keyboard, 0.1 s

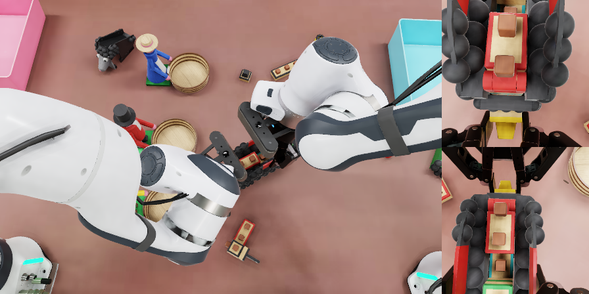R 93 774 289, -23 96 -13, -49 0 87, 73. L -6 842 234, 36 92 18, 49 -2 -87, 31. Camera 896, -2 93 36, 100 2 0

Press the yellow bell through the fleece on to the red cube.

R> a1 x41 L> x31
